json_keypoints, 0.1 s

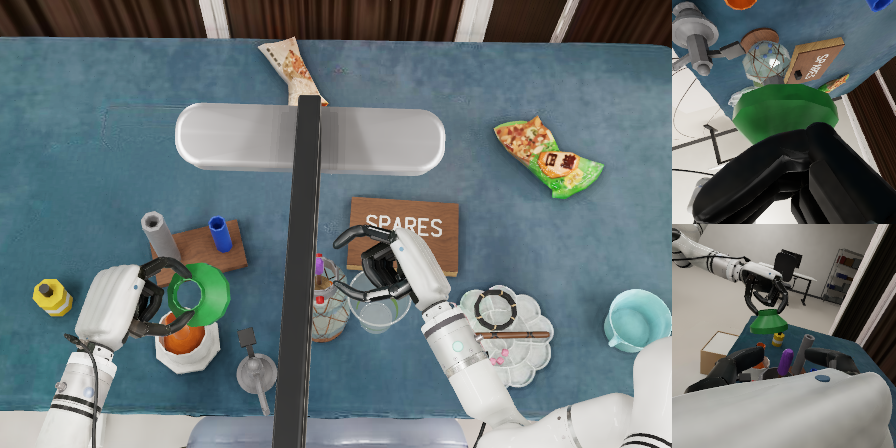R 380 -21 263, 3 99 -11, 96 0 26, 41, tips 0 96 124, -13 132 148, -18 70 92, -34 75 80, -51 77 69. L 348 180 232, 25 -84 -49, 94 9 31, 41, tips -1 94 123, 16 131 147, 20 69 88, 37 74 78, 53 77 69. Camera 7 -18 1209, 42 0 -91, 0 -100 0
{"right": {"points": [376.8, -139.8, 275.3, 350.4, -20.6, 254.5, 409.3, -20.4, 270.6], "thumb": [0.3, 96.0, 124.1], "index": [-12.5, 131.8, 147.6], "middle": [-17.9, 69.5, 92.4], "ring": [-34.4, 74.7, 80.3], "little": [-50.5, 77.0, 69.2]}, "left": {"points": [318.0, 280.7, 290.2, 376.4, 183.1, 241.2, 318.8, 177.3, 222.0], "thumb": [-0.6, 94.2, 122.8], "index": [16.5, 131.0, 146.9], "middle": [20.5, 68.8, 87.5], "ring": [37.1, 73.7, 77.7], "little": [53.1, 77.5, 69.1]}}

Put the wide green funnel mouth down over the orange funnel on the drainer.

{"right": {"points": [383.9, -149.0, 253.2, 357.6, -29.4, 242.1, 409.8, -28.9, 249.9], "thumb": [0.6, 97.5, 122.3], "index": [-12.6, 129.0, 147.3]}, "left": {"points": [323.1, 292.6, 278.4, 369.7, 199.0, 215.7, 328.0, 194.6, 206.1], "thumb": [-0.6, 94.0, 123.1], "index": [16.5, 130.9, 146.9]}}
